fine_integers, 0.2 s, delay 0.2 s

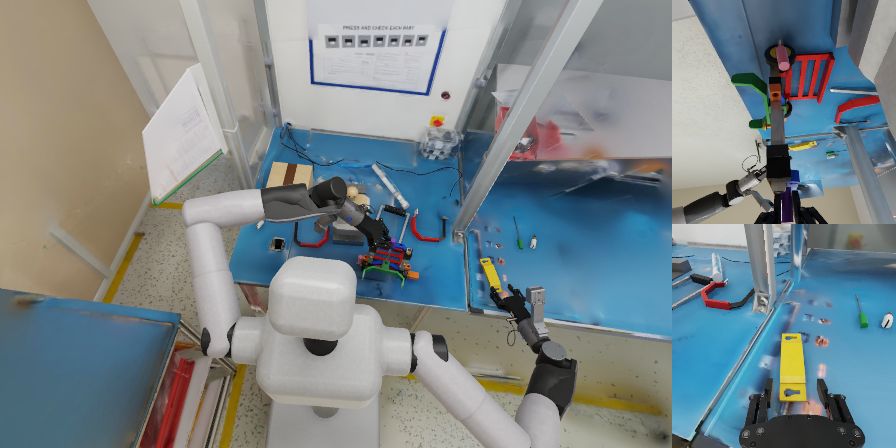R 289 -555 37, 89 21 -40, 22 -98 -2, 51. L 335 -161 219, -10 -71 -70, 98 -17 3, 13. Camera -199 -34 1173, 52 3 -85, 7 -100 1
28895,-55515,3737,-25074,-2644,-16314,5133,33521,-16073,21947,19174,15927,-7858,1281

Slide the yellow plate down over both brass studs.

31040,-54891,2592,-25129,-2494,-16352,5200,33519,-16074,21951,19169,15956,-7844,0
